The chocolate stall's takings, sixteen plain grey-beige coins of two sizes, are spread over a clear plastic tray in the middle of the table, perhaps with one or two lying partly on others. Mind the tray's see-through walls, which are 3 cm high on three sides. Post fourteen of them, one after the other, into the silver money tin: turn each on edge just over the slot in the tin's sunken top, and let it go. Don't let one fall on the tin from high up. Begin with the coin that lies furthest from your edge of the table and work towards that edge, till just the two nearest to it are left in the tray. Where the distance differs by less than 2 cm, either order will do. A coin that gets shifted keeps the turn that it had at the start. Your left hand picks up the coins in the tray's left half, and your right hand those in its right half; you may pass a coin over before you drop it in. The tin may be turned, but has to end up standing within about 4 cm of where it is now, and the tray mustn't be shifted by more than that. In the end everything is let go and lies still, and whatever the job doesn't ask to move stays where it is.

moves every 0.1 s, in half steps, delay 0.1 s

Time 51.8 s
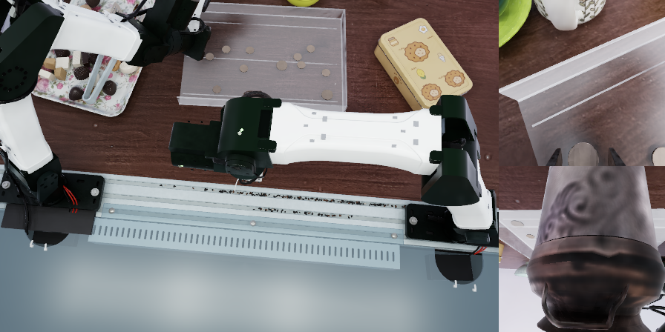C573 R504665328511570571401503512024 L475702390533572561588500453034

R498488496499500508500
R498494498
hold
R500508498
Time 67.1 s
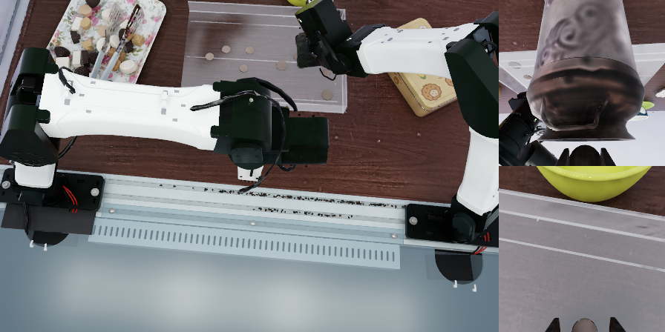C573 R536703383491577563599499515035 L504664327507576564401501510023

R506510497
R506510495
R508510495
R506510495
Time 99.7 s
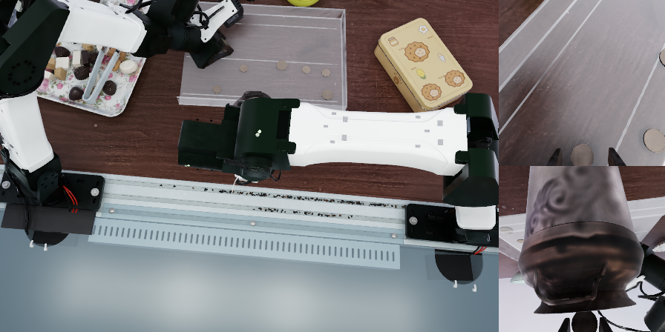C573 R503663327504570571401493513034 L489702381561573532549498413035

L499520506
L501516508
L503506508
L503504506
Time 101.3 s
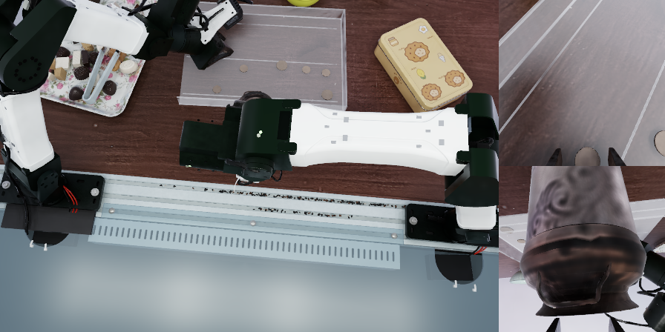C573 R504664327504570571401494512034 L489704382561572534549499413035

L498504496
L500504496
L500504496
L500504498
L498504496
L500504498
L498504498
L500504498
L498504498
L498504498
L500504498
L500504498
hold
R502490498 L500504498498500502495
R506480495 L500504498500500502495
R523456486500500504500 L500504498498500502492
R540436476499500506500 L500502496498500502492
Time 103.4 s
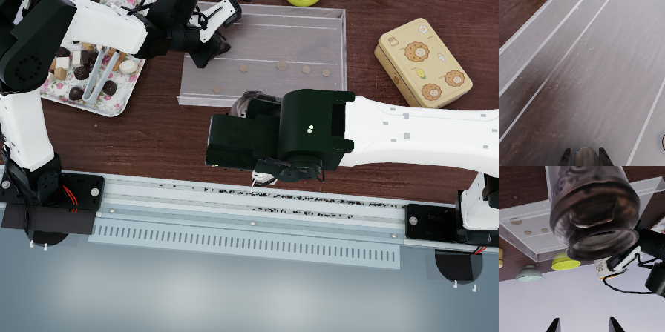C573 R515647322494572569404477516034 L488704383560572535550500414018

R612510472468564571500 L479392446515520527492
R600526479463576580500 L478358432528532540495
R583540490460586588500 L483328423545550552495
R572546501456596592500 L485320423554564561506
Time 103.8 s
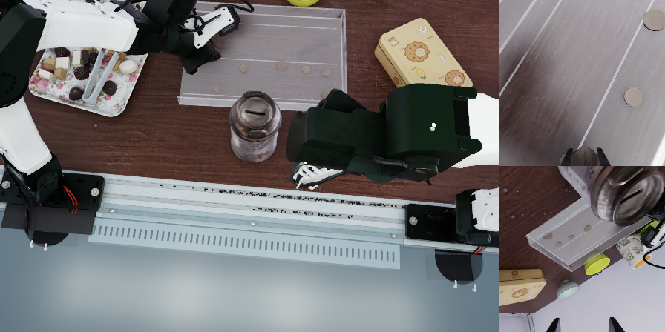C573 R535646317486578561427451547034 L483694372549582529538510408017

R557554511456602592500 L480338419555576573500
R544558518454606593500 L472366414554584583500
R531564527454608593500 L470386414554590589500
R523568534456610592500 L470394418554594589500
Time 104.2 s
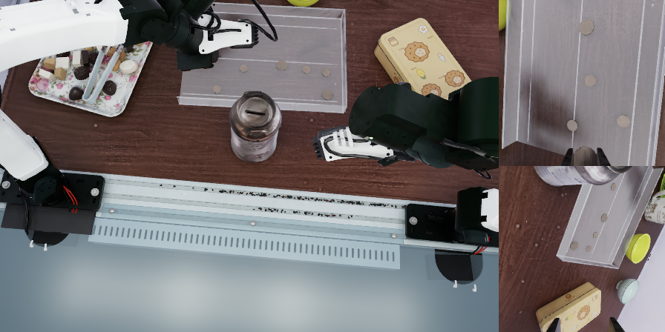C573 R548652320479582554483443580034 L485674358531590532490536407017

R512572547458610592500 L477398428552594584500
R501574556460610592500 L484406439552592580500
R485582578462610592500 L491424449547588576500
R472588591466606592500 L498432454547584574500
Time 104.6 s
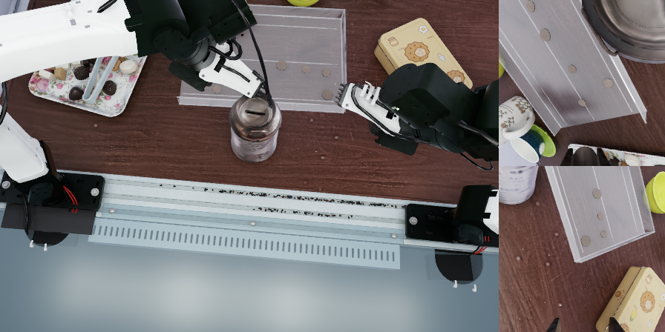C573 R554662326475582552547464580034 L486662346513591539436538434017

R456590609475592581500 L506436459544578566500
R443592618482578568500 L513434465544574558500
R435584619490554549500 L519438468541568552500
R434576613497538536500 L523440470539564549500
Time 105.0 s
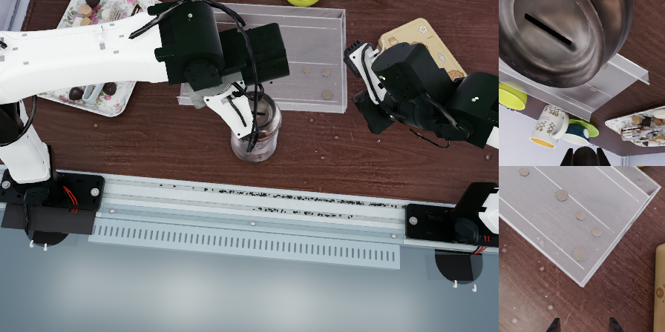C573 R550677341475581553583490554034 L490658337503586550407520470017

R439564600502524526500 L533448471536558541500
R442556594506518520500 L540454472531552535500
R446546587505514516500 L542464474526540524500
R446534587507512515500 L544472476521530512500
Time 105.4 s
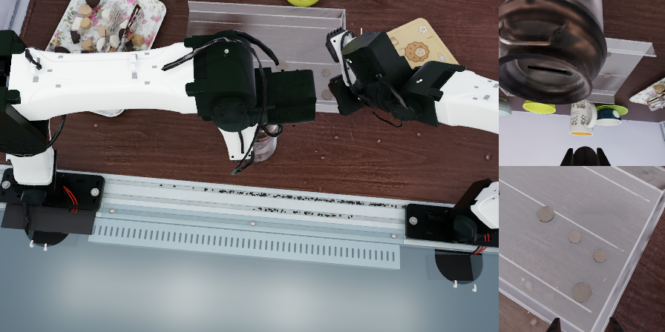C573 R544689352477581553589495546034 L497656331501581559400502498017

R448528585509510515500 L536482479516522504500
R453530577509508513500 L530488481512516499500
R460534566507508511500 L523488488509510493500
R465532559505506510500 L521488492509508489500
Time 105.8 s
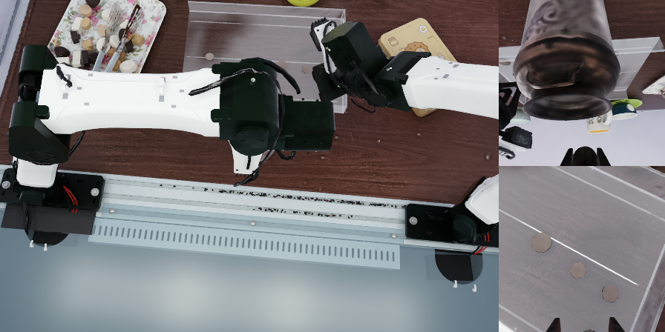C573 R538694361476580555590496544034 L501659327500579561400495507017

R471530553505506510500 L518490496509506487500
R474530549505506510500 L514496499509506489500
R480530540505506510500 L512496501509504489500
R483530534505504508500 L514490501509504487500
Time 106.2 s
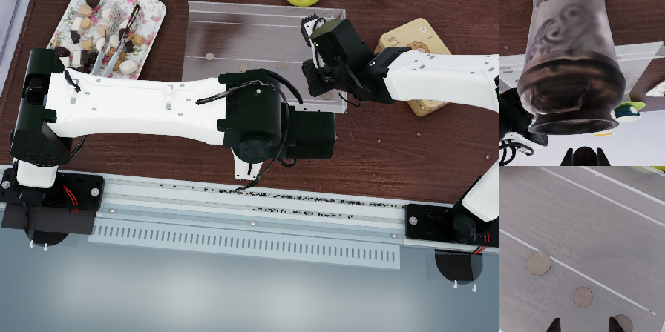C573 R534698366476579556590497543034 L502663326500579561401494508017

R489522529505504508500 L514488503509504485500
R490516525503504508500 L512488501509504485500
R492510523503504508500 L512486501509504485500
R494510521503504506500 L512478503509502485500
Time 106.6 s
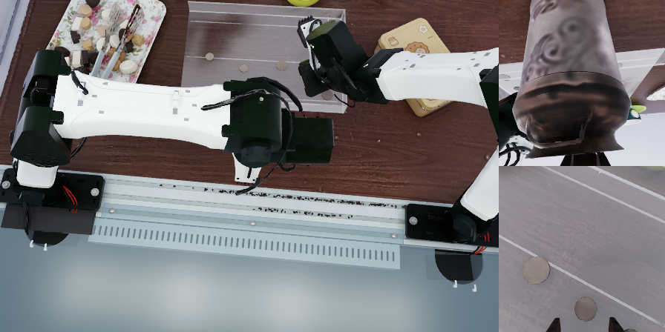C573 R533700367475579556590497543034 L502668326499579561401493508017

R494510521503504506500 L514472503508502483500
R496510518503504506500 L512472501507502485500
R496510518503504506500 L510472501507502485500
R498510518503504506500 L508470501507502485500
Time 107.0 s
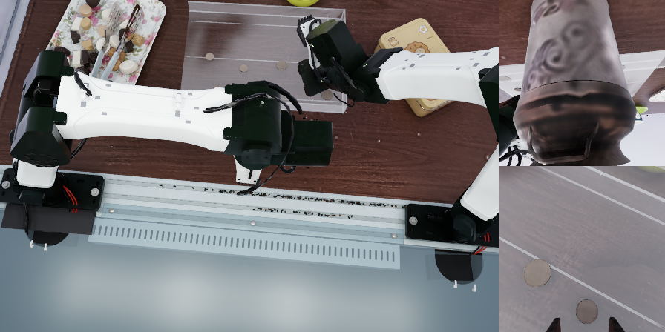C573 R533700367475578557590498543034 L502668326501578562401494508017

R497510516500504504500 L508470501507502485500
R497504510 L508468499505502486500
R497498506 L508468497505502487500
R496496502 L506468497503502488500
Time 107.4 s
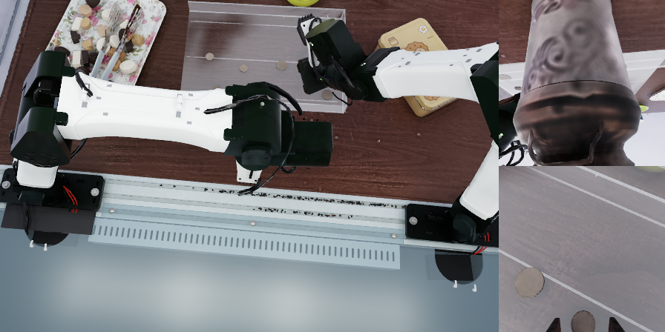C573 R533702369475578558591499541034 L503668327501578563400495508017

L504470498503502490500
L502474502503502492500
L500484504
L500496504
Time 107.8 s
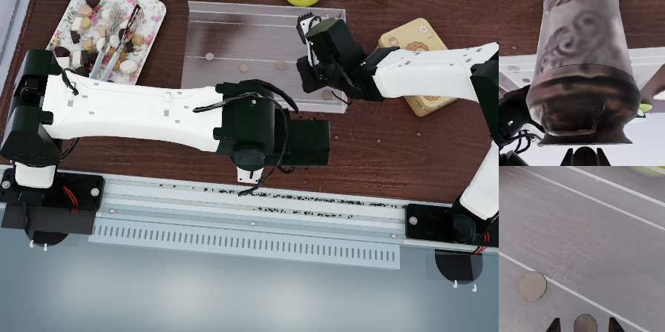C573 R532701370474577558591500541034 L504664326507577564400501509017

L500506504
L500506502
L500506502
R502502498 L500506502
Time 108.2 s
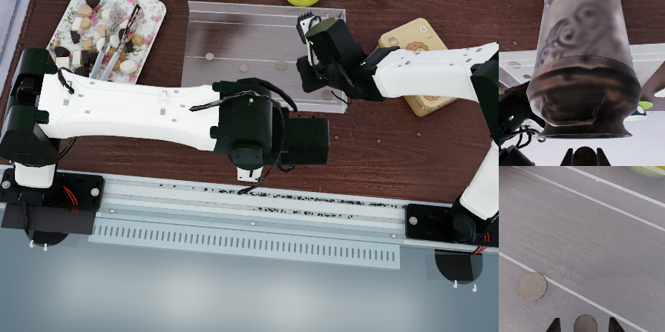C573 R532701370474577558591500541034 L504664326507576564400500510017

R502502498 L500506500
L500506500
R502502498 L500506500
L500506500
L500506500
L500506500
L500506500
L500506500
L500506500
L500506500
L500504500
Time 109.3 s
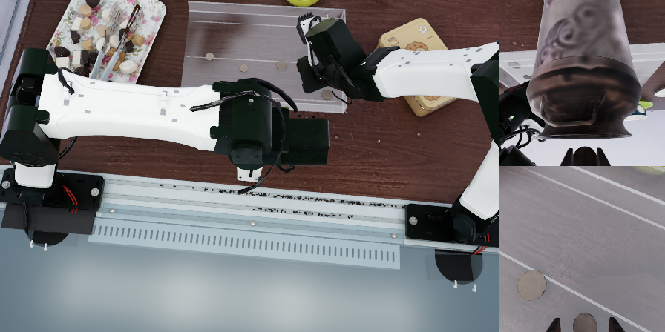C573 R533702369475578557591499541034 L504664326506576564400500510017

hold
hold
hold
hold
R500506500 L500500500500500500518
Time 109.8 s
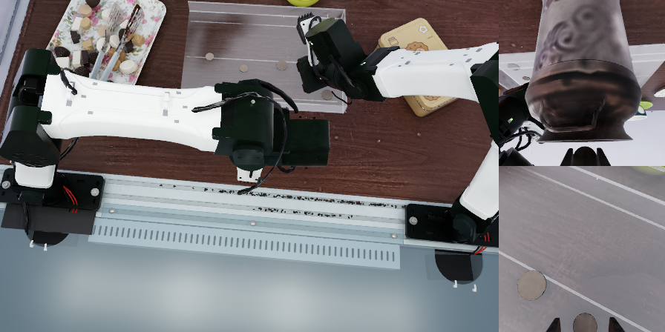C573 R533702369475578557591499541034 L504665326506576564400499510017

R502512500 L500500500500500500518
R502518500 L500498500500500498514
R502524500
R502526500
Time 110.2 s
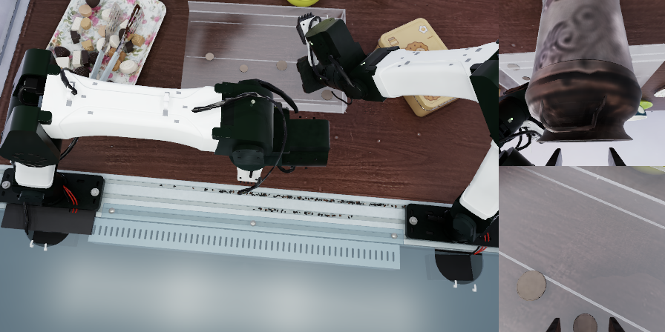C573 R532702370475578558591499541034 L503665326506576564401499510034

R502520498
R504512496
R504510496
R506510495
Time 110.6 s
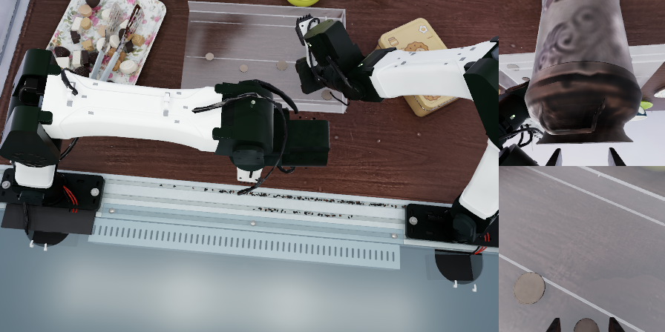C573 R532703370475578558591499541035 L504665326506576564401499510034

R506510495
R506510495
R506510495
R506510495
R505512493
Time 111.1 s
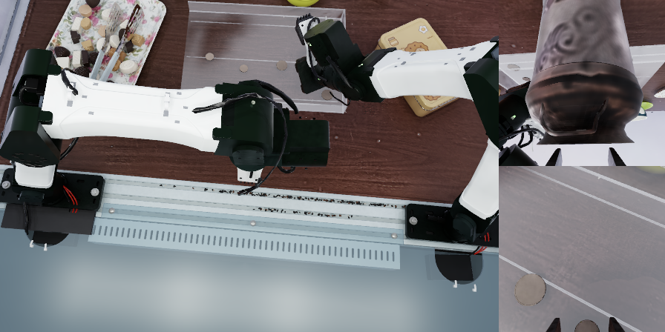C573 R532703370474577558591500541035 L504665326506576564400500510034

R506510495
R504506498
R502504498
R502504500
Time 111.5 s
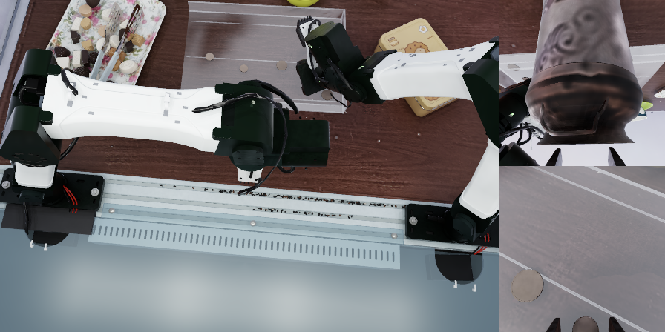C573 R533704369474577558591500541035 L504665326506576564400500510034

R502504498
hold
hold
R502504498
R502504498
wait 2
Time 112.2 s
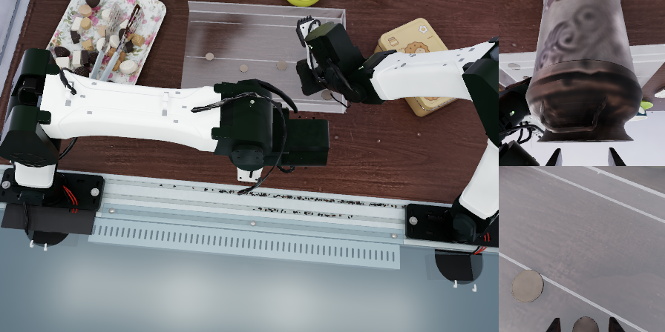C573 R533704369474577558591500541035 L504664326507576564400500510035

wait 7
R502504498500500500495 L498496498
R502506498500500500495 L494490499
R502504498500500500492 L481474494
R504504498500500498492 L471458491498500498500
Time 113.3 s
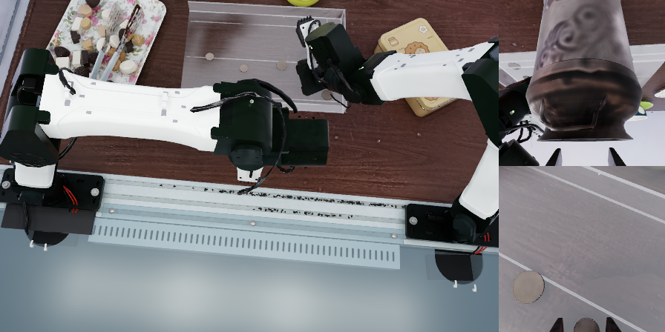C573 R532704370473577558591500541029 L503664326507576564400500510035

R504492498498500498492 L445444489491492489500
R504482498498500498492 L424440487484484479500
R504464498498502498492 L405454489473466464500
R506448497500502496492 L397468493464452453500
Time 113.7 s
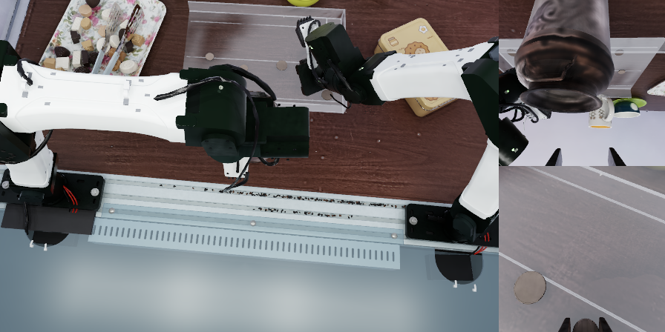C573 R532704369473577558591501542018 L494654325512578562401511505035

R506438497500502496492 L402492505452434442500
R500428502502500500495 L413508514446420435500
R492398501508494495495 L432524524443408427500
R486368499513486491506 L450534525441404423500
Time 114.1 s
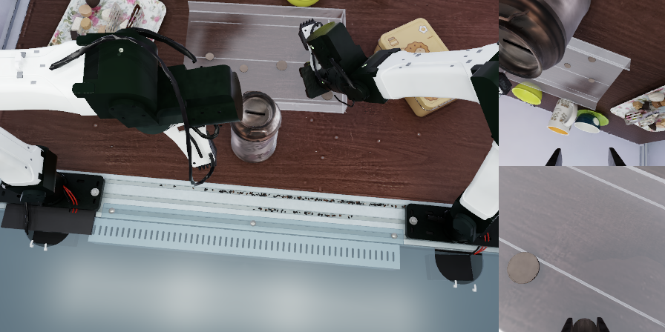C573 R536704366478582553591497542017 L475652329515585550411534469035

R477332488521462472500 L469540531440400419500
R471314473526442453500 L483542536442398417500
R471324452526420431500 L502546546444398415500
R478342440524408415500 L515548553448400412500
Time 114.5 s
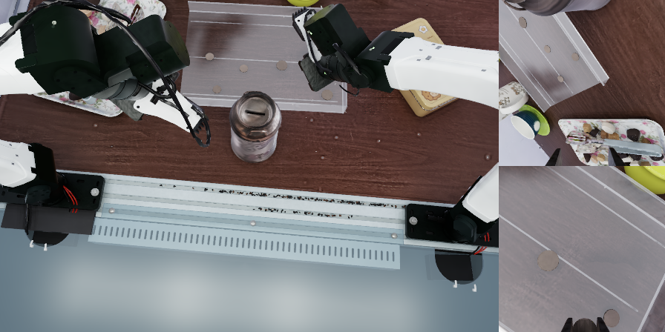C573 R531684363480582554578479559017 L463659336523589540454546424035

R490366433523402403500 L530552563450404412500
R496376432523398397500 L539552573454408412500
R494386436523396397500 L554550581458418414500
R492396440521396398500 L562548589464426415500
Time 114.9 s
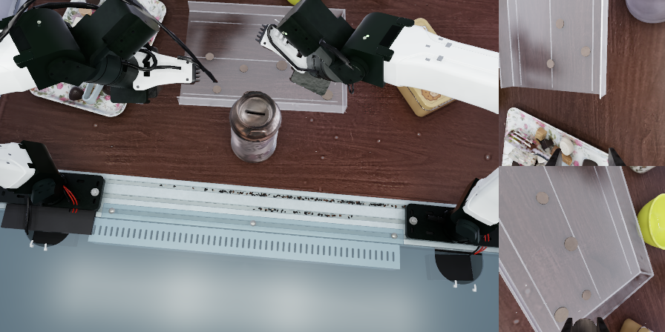C573 R526668353490583554525449582017 L460671345533587536512534407035

R489414447519400400500 L573544590471440420500
R489426451517404402500 L579544591475450428500
R488430455518410408500 L578542587480462438500
R484430457518414414500 L578536585485470445500
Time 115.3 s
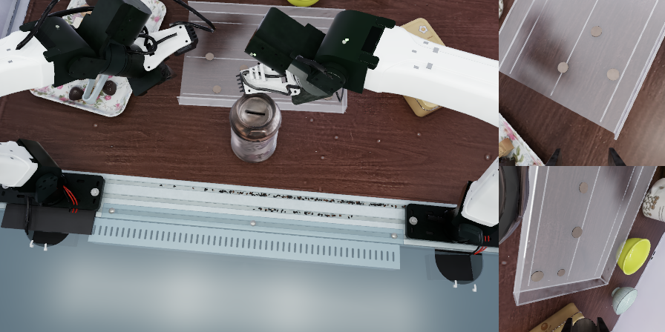C573 R521659344502582558455449574017 L465683358545581537549513414035

R480434460517420420500 L573532578492478455500
R478436462517424426500 L569530572494484462500
R477442466516430432500 L562530565497490470500
R477446468516434436500 L556530561500494474500
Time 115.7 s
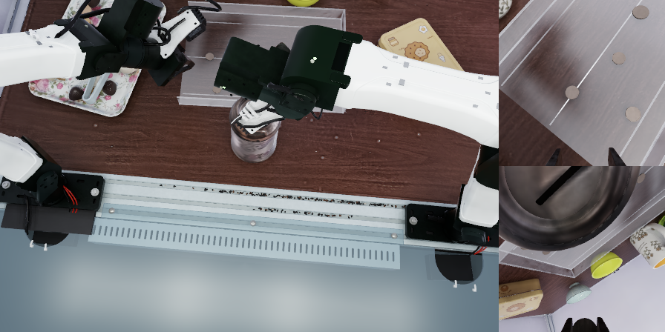C573 R515655338507578562420467551017 L471690366550578539557504418035

R469452467515440444500 L552528557502498480500
R465458467515444450500 L551520554504498480500
R463470465513454463500 L551514550504500482500
R461480465512464475500 L551508550506500481500
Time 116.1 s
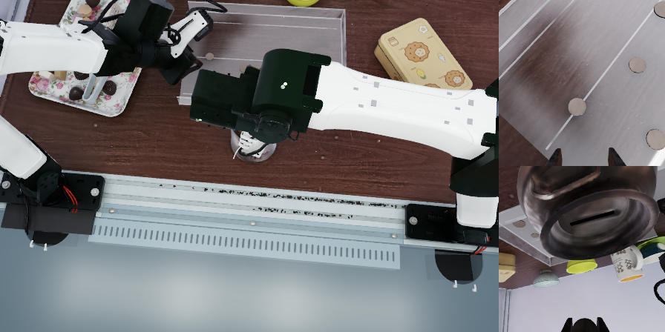C573 R508654332508574567404488525017 L473698370550578538559502419035

R469488471509476487500 L549504548506500481500
R474492476510482495500 L544504542504500484500
R482490484508488501500 L537504535504500484500
R487492489508492503500 L535500531504502484500
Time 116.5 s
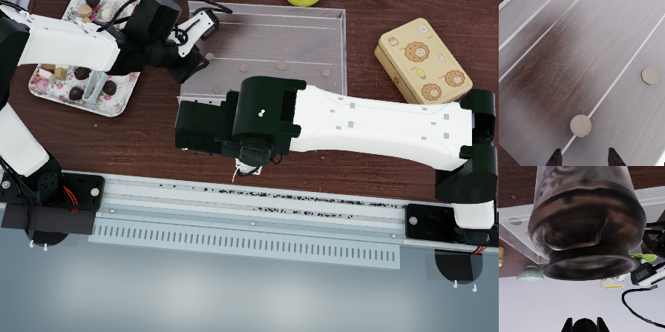C573 R504658328507573568401495515017 L476702374551576539559502419035

R493498493508494503500 L531498527505502486500
R493496495509496505500 L528496523503502486500
R496496496507496505500 L526494520501502488500
R494490499507496507500 L526492518501502488500
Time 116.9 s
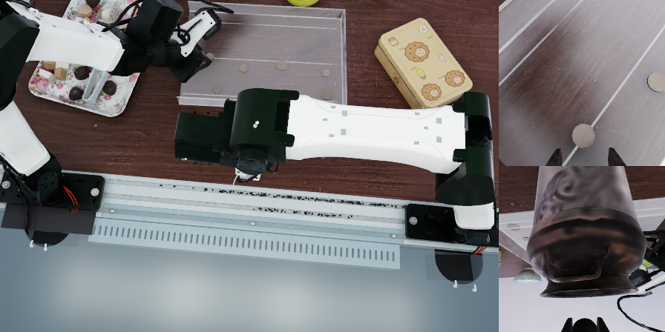C573 R504662327507573568401497514017 L477702375552576540559502420035

R496488498507496507500 L524492518501502488500
R496486498507498507500 L524492518501502488500
R496482498507498509500 L524492518501502488500
R496480498507498509500 L522492516501502490500
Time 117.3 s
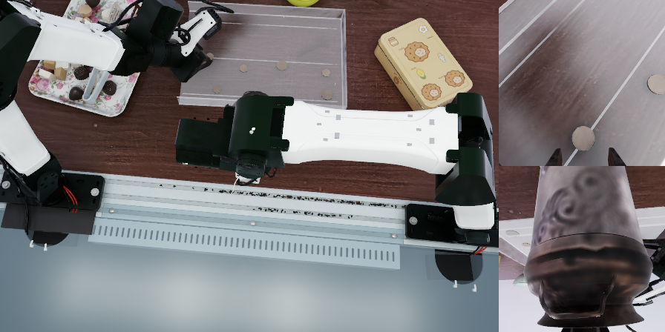C573 R504666327507573568401497514017 L478703375553575540559501419035

R498480498507498509500 L517492512501500492500
R496476498507498509500 L511492505
R498472496505498508500 L504496502
R499472494503498508500
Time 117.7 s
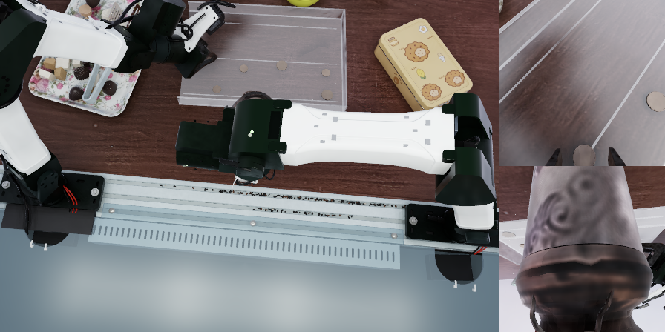C573 R503667328507571570401496514017 L480701377556572540559499419035

R501472494503498508500
R501472494503498508500
R501472494503498506500
R503470492501498506500
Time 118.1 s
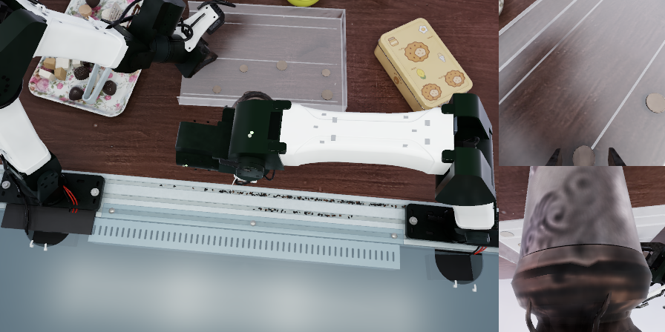C573 R503667328507571570401496514017 L480701377556572540559499419035

R501472492501498506500
R501472494501498506500
R502476496501498506500
R502486500
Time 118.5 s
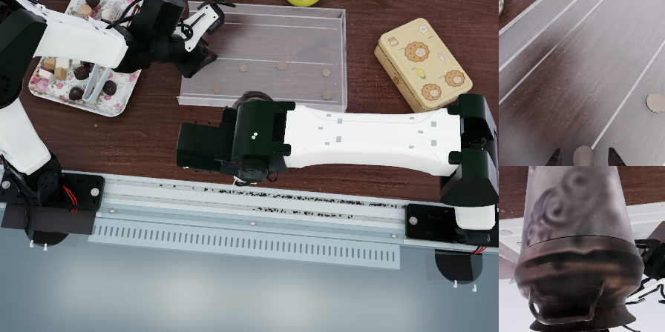C573 R503664327504571571401493513017 L480701377556572540559499419035

R502496500
R500504500
R500508500
R500508500
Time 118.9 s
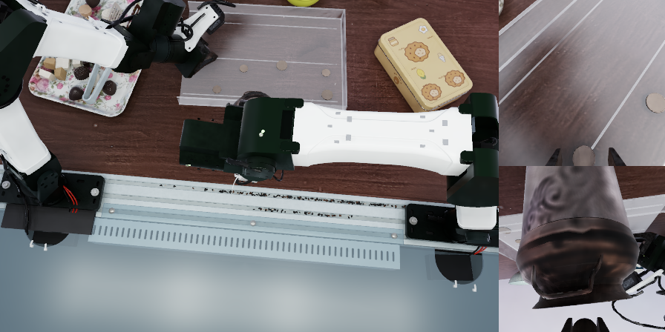C573 R503663327503570571401492512017 L480701377556572540559499419035

R500508500
R500506500
R500506500
R500506500
R498506500
R498504500
R498504500
R498504500
R498504500
R498504500
R498504500
R498504500500500500519 L500506500
R498504500500500500519 L500512500
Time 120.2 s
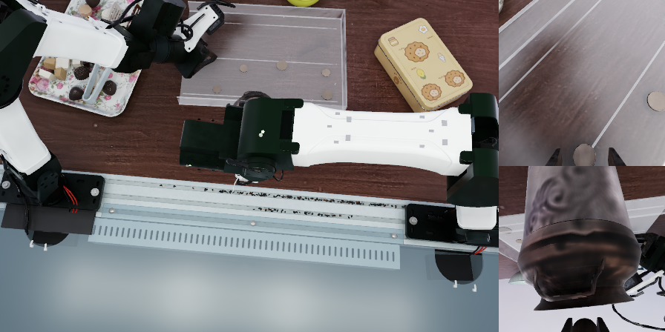C573 R503663327503571571401492512021 L480702377556573540559499419035

R498502500500500500514 L500518500
L500524502
L500524502
L500516500
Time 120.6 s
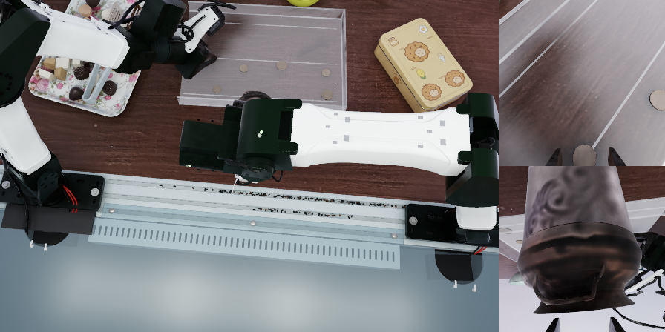C573 R503663327503571571401492512035 L480704377555573540559499419035

L500506500
L500504498
L500506498
L500506498
L498506498
L498506498
L498506498
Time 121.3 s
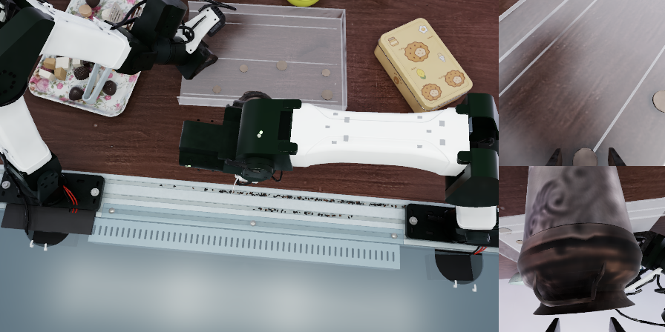C573 R503663327503571571401492512035 L480704378556573540559499419035

L498508496
L498508496
L498506496
L498504498
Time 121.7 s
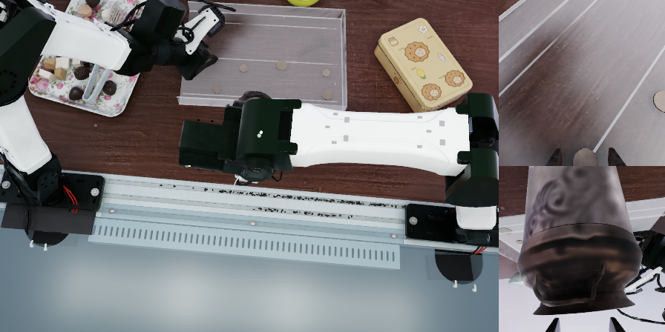C573 R503663327503571571401492512035 L480704377556572541559499419035

L498504496
L498504498
L498504498
L498504498
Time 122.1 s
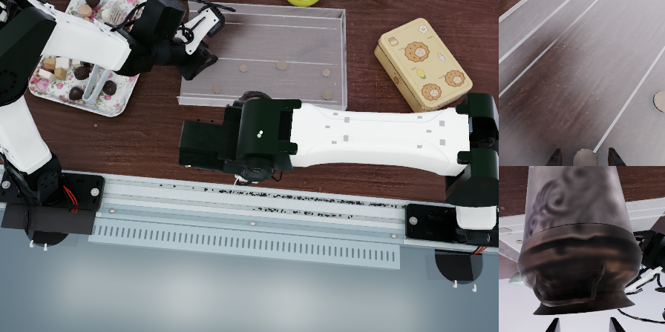C573 R503663327503571571401492512035 L480704377556572541559499419035

L498504498
L498504498
L498504498
L498504498
L498504498
L498504498
L500504498
L500502498
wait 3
R504490498 L500504498500500500495
R508480495 L498506498500500500495
R523454488 L500504498500500500492
R537430483498498504500 L498504496498502500492
R566414476492508521500 L498494496498502500492
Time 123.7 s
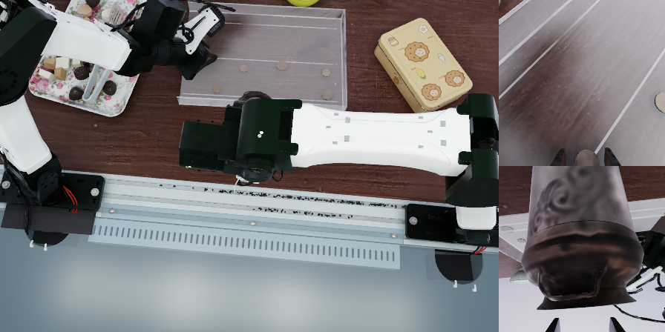C573 R504662326504571571401495511035 L480704378556572541560500420025

R592400471486520540500 L499484494498502500492
R613420480475542561500 L499458488498504502492
R621456485466558571500 L501432484500506504492
R607504502457574580500 L499394470508516517492
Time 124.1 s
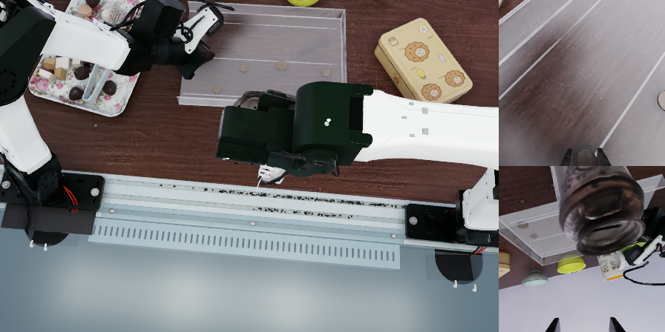C573 R518647322494576565407473523035 L478704377554574539560499420018

R588534516454586587500 L505358467519526526495
R559550529453594595500 L516336456532544543495
R537556533453598599500 L515340442540558559506
R514558545453600603500 L503372427543570576500
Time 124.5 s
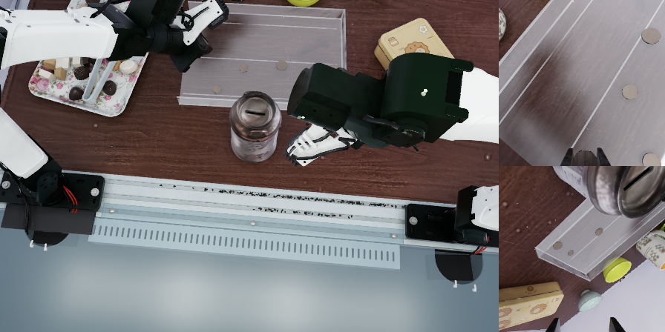C573 R536654327487586550447452569035 L482682370548579538541518410018

R499560552455602605500 L490398419544578588500
R482566566457600604500 L484414419545584594500
R471568575460598606500 L485416423547590594500
R454568589465590604500 L490424433547592592500
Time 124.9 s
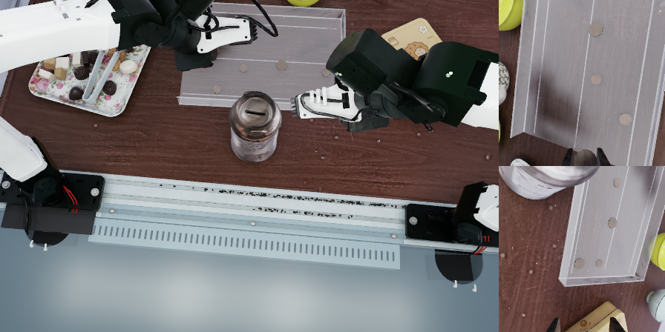C573 R540666335477587543500456590035 L485670359533587537497540408018

R445564598469582601500 L490438439545592592500
R431558605474570593500 L491450445542588588500
R424562608478558584500 L493448448542586584500
R425560603482544570500 L500446454541582577500
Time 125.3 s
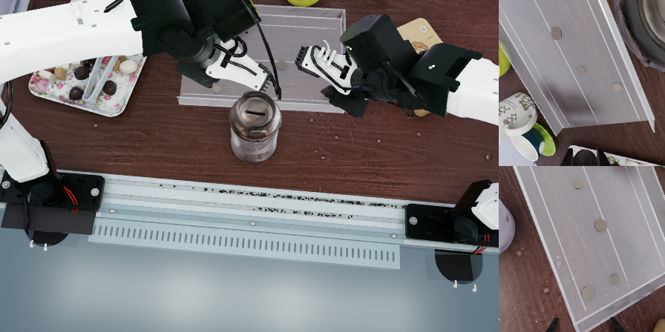C573 R536679348462582543548478585035 L489663348515590542442542430018

R428554595490536561500 L504444457541578571500
R436540586494526549500 L506446461538572565500
R441534578500520540500 L509448465536568561500
R448528571503512530500 L513452467533564557500
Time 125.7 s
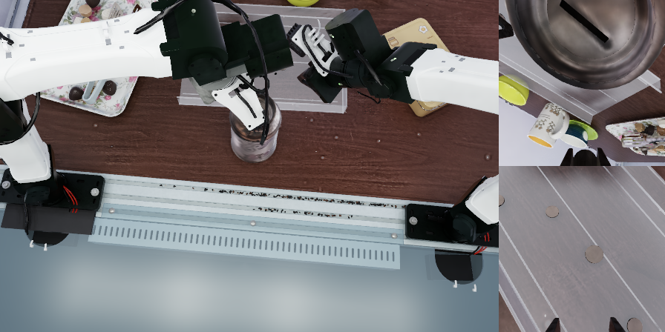C573 R528691359455578542563494578035 L493659340506586551411527464018

R450518571506510526500 L515454466533560553500
R452506569508506523500 L519460466530554545500
R456500566510506521500 L521462466528550542500
R463502556510504517500 L525468466523540530500
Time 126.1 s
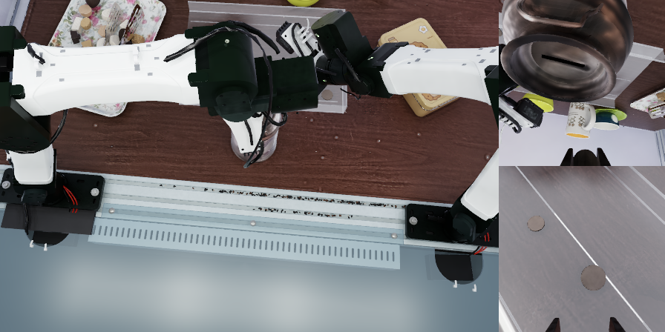C573 R523699365453577543565498576035 L499657334502581558401509492018

R468506549507504515500 L525476466520532520500
R474504541507504515500 L519486470515524511500
R479502536507504515500 L514494477513518507500
R483496532507504513500 L509494485510512503500
